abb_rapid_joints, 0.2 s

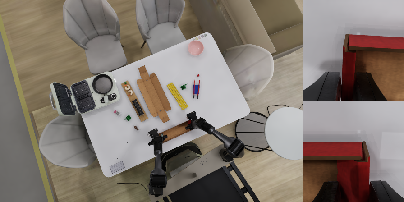R joints 23 102 -62 2 51 23, 297 -154 26, 1 7 -100, -1 -100 -7, 23. L joints -26 109 -68 -3 53 -24, 303 141 25, -2 0 -100, -1 -100 0, 9. Camera 401 135 1497, 13 -5 -99, -42 -91 -1
T_ROB_R: MoveAbsJ [23.0,101.6,-62.3,2.4,51.3,23.2], vmax, fine, tool0;
T_ROB_R: g_MoveTo 23.0;
T_ROB_L: MoveAbsJ [-26.1,108.6,-67.7,-3.1,52.8,-24.1], vmax, fine, tool0;
T_ROB_L: g_MoveTo 8.5;

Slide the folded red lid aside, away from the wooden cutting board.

T_ROB_R: MoveAbsJ [25.2,102.4,-63.7,-1.9,53.3,28.0], vmax, fine, tool0;
T_ROB_R: g_MoveTo 22.5;
T_ROB_L: MoveAbsJ [-26.0,108.8,-67.5,-2.5,52.2,-24.7], vmax, fine, tool0;
T_ROB_L: g_MoveTo 0.0;
